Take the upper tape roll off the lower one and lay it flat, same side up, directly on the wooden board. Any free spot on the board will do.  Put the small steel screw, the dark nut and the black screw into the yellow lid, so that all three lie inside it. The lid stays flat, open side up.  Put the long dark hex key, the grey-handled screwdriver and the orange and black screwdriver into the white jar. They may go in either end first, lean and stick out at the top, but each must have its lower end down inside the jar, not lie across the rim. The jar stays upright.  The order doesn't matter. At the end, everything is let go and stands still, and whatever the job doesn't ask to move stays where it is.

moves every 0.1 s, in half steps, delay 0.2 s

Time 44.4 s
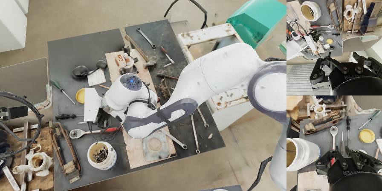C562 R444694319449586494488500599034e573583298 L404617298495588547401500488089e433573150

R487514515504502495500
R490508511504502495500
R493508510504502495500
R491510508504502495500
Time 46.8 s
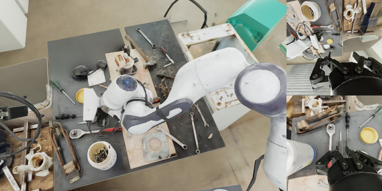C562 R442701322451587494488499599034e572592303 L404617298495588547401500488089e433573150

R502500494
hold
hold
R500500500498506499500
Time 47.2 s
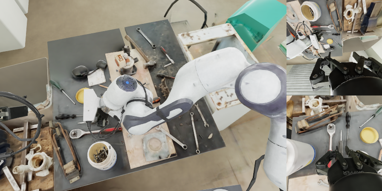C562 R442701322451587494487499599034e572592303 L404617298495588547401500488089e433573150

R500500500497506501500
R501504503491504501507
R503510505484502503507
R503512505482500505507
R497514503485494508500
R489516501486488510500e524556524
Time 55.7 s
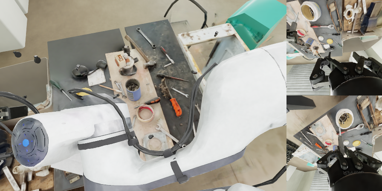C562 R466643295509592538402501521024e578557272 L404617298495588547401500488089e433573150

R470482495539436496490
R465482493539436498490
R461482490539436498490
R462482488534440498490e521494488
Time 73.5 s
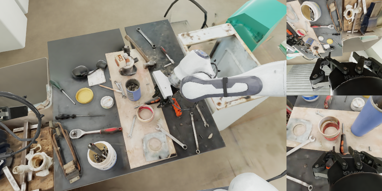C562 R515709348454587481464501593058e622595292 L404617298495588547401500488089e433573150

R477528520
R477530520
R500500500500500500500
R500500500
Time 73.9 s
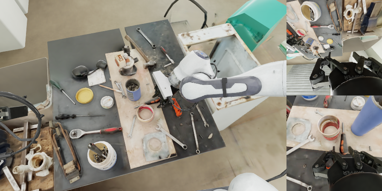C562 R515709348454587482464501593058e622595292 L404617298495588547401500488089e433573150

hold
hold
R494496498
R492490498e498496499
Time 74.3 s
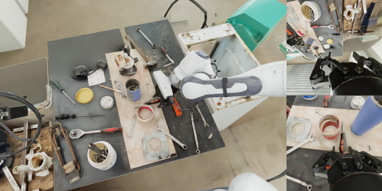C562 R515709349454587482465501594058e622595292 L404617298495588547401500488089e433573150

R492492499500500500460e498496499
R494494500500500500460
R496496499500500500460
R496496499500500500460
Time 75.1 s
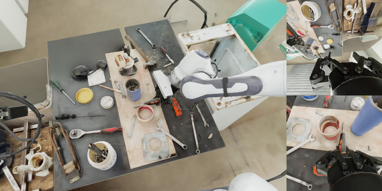C562 R515708348454587482464501593032e622595291 L404617298495588547401500488089e433573150

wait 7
R499498502
R501494504
R499486510
R501480515
R501468521
R503458528
R505444529
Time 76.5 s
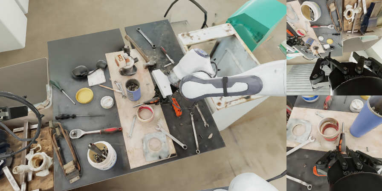C562 R514707349454587482464500593032e622594291 L404617298495588547401500488089e433573150

R507436525
R508426520
R510422514
R510418509
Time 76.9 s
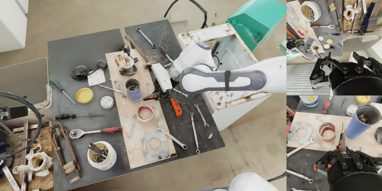C562 R513697352454587482464500593032e622591289 L404617298495588547401500488089e433573150

R510418507
R504420499499498496490
R500424494502494494490
R490432480504486487490
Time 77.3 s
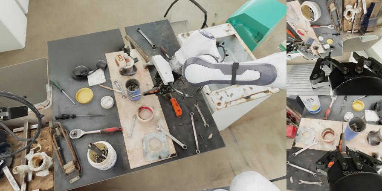C562 R513685353454587482463500593032e622586286 L404617298495588547401500488089e433573150

R483436469508480482490
R474442458510472474490
R469448454516468471490
R465452453519464468490
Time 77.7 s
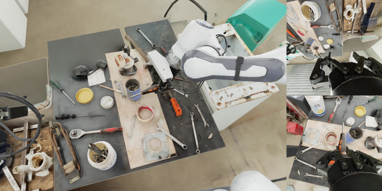C562 R511676348461590480455500589032e620581283 L404617298495588547401500488089e433573150

R464454455523462468490
R467456458527460469490
R470456463529458469490
R473458466530458472490
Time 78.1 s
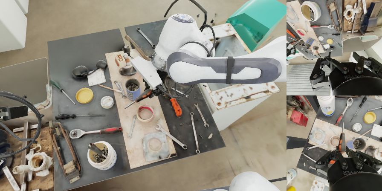C562 R502667337479596481438502578032e610571281 L404617298495588547401500488089e433573150

R472456470532456472490
R471456472533456475490e442448458
R469454471535456478490e446450453
R467454472536456478490
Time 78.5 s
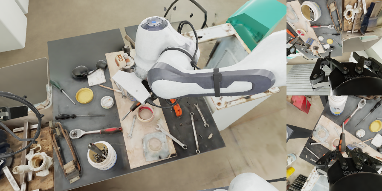C562 R496661328493599490425502566032e602564277 L404617298495588547401500488089e433573150

R466454474538456481490
R466454474537456483490
R464454476537456484490
R464452476538456487490
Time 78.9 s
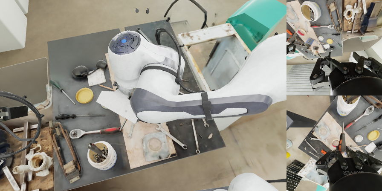C562 R489655318505600508412501547032e594557270 L404617298495588547401500488089e433573150

R461450477537456489490
R461450477538456491490
R459450478538456491490
R457450478539456496490e496484465
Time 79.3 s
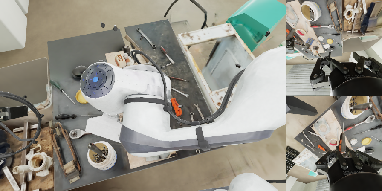C562 R482650309508596526404501527032e590553264 L404617298495588547401500488089e433573150

R455448477539456496490e500486468
R453448476540456500490
R447450475539456502490
R443454473538456506490
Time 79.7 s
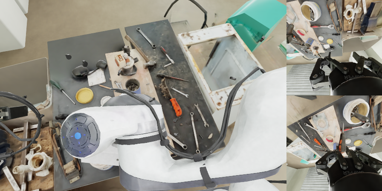C562 R476646301504589545400502506032e588551260 L404617298495588547401500488089e433573150

R440456470537456510490
R439458468536458514490
R439460468533460515490e510494482
R452464480525472514490e509496486
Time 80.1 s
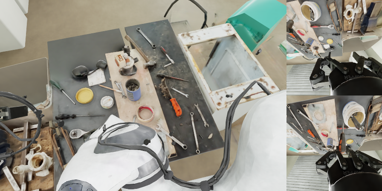C562 R470643294494581558401503485032e588550257 L404617298495588547401500488089e433573150

R456466486522476516490
R457466490520478515490
R455468490520478517490
R460468493516482516490
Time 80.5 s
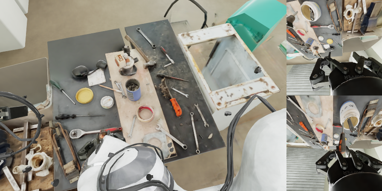C562 R465642287481572566405504468032e588549255 L404617298495588547401500488089e433573150

R463470497514486515490
R466470500512488514490
R466472500510488514490
R466472500510488514490
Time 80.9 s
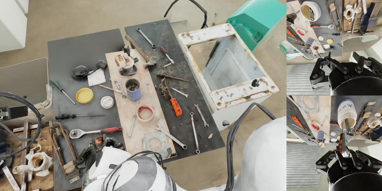C562 R462642284474568569408504461032e588549254 L404617298495588547401500488089e433573150

R468472502508492515490
R471474505506494514490
R471478505506494513490
R472474508506496513490
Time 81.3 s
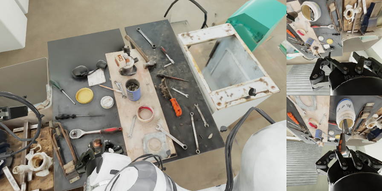C562 R461643282470565570410504457032e587549253 L404617298495588547401500488089e433573150

R474472510505496512490
R475468511505498512490
R475466511503498511490
R475466511503498511490
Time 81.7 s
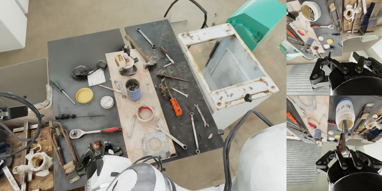C562 R460644282469564570410504456032e586549253 L404617298495588547401500488089e433573150

R475466511503498511490
R479468512503498511490
R484474510501498509490
R492484506
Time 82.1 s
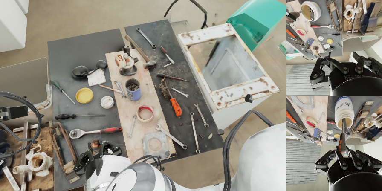C562 R459643283467563570410502456032e586549253 L404617298495588547401500488089e433573150

R497492501
R501496498
R503500497
R503500497
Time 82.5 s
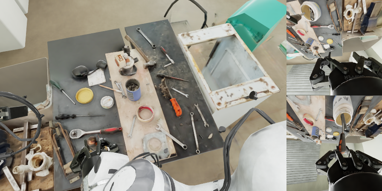C562 R457640284465561571411500455032e586549253 L404617298495588547401500488089e433573150

R503500497
R505500497
R505500497
R505500497
R505502497
R505502497
R504502499
hold
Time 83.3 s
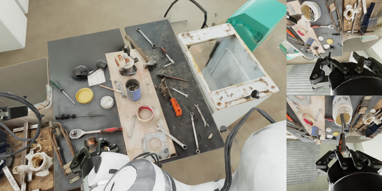C562 R457640283464561570411499455032e587549253 L404617298495588547401500488089e433573150

hold
hold
hold
hold
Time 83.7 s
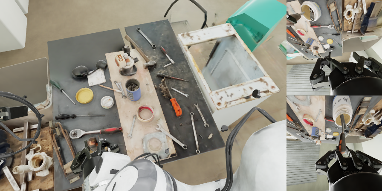C562 R457640283464562570411499455032e587549253 L404617298495588547401500488089e433573150

R497506495
R495512488503502499490
R493534483
R490556478504502499490
R488578479
R485596482
R480602489
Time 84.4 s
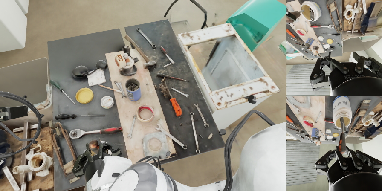C562 R458644281464561570411499455032e586549252 L404617298495588547401500488089e433573150

R481596494
R479572500
R481560500
R479550501
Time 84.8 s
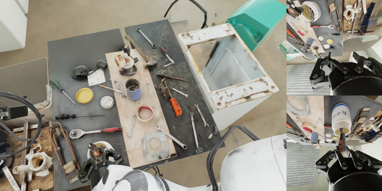C562 R458656278464561570411499455032e577547247 L404617298495588547401500488089e433573150

R478538503
R477534505
R480534504
R480534504
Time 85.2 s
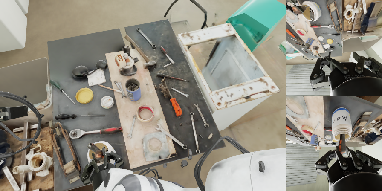C562 R458663277464561571411500455032e571546242 L404617298495588547401500488089e433573150

R480534502
R480530502
R482530503
R483530501
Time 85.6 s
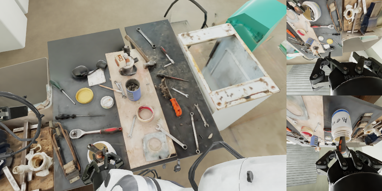C562 R458665277464561571411500455032e568546240 L404617298495588547401500488089e433573150

R483528501
R483524501
R483522501
R483518501
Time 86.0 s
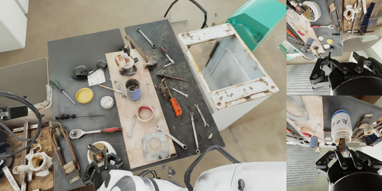C562 R458667277464561571411500455032e566547238 L404617298495588547401500488089e433573150

R485516501
R485516501
R485516501
R485514501
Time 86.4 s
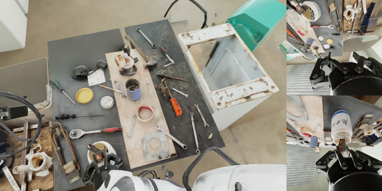C562 R458668277464561571411500455032e565547237 L404617298495588547401500488089e433573150

R489512503
R494508504
R498504506
R502500507
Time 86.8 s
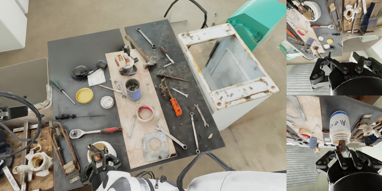C562 R456669277464561571411500455032e562547235 L404617298495588547401500488089e433573150

R505498504
R506496502
R506498500
R504498499
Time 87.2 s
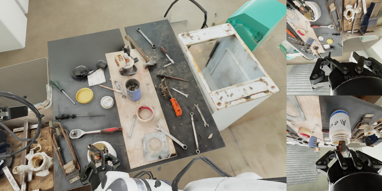C562 R455670278465560572411501455032e560547234 L404617298495588547401500488089e433573150

R505498497
R505498497
R505498497
R505498497
R505498497
R505498497
R505498497
R504498499
R506500500
R506500502
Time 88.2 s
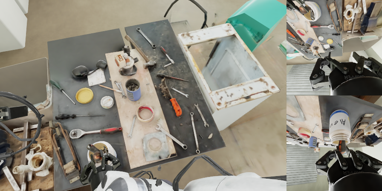C562 R455669277464560572410500455032e561547234 L404617298495588547401500488089e433573150

R504500501
hold
hold
hold
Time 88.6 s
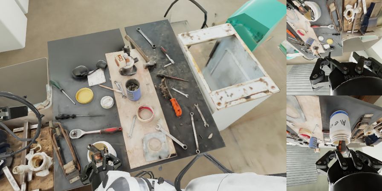C562 R456669277464560571410499456032e561547235 L404617298495588547401500488089e433573150

R500498500503500499517
R500498500503500499517
R500498500502500501517
R500498500502500501512
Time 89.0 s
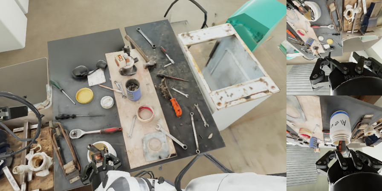C562 R456670277465561571410500455037e561547235 L404617298495588547401500488089e433573150

R502492494
R504486489
R509472478
R516460469
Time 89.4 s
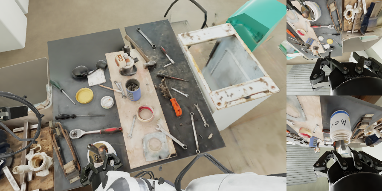C562 R456669277465560572410501456049e563547236 L404617298495588547401500488089e433573150

R527444469
R537432470494500498500
R554434490490500497500
R566438511488502498500
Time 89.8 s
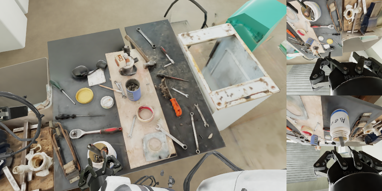C562 R458661274466559573410502456049e570547241 L404617298495588547401500488089e433573150

R562456518488502498500
R566470530486502498500
R571476535486502498500
R575478541486504498500e615534539
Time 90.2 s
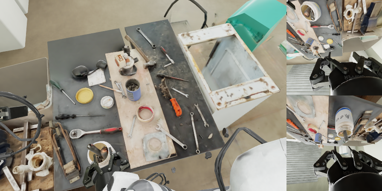C562 R466653277468563571409502458049e586549252 L404617298495588547401500488089e433573150

R578478544486504498500e621540529 L508504501
R580476545488504498500 L516506503498504499500
R580476547488504498500 L524510504
R557484527489502501500 L524510504
